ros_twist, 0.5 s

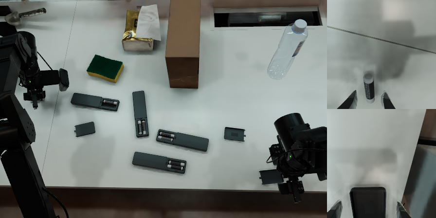R 202 -252 25, -2 0 -100, -99 -10 2, 55. L 439 465 27, -8 21 -97, -96 -27 2, 22. Camera -1 4 864, 43 7 -90, 3 -100 -6

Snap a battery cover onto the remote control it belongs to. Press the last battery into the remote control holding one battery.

right_twist: {linear: {x: 0.000, y: 0.000, z: -0.021}, angular: {x: 0.00, y: -0.02, z: 0.01}}
right_gripper: {position: 0.029}
left_twist: {linear: {x: -0.001, y: 0.000, z: -0.021}, angular: {x: 0.01, y: 0.00, z: 0.00}}
left_gripper: {position: 0.000}
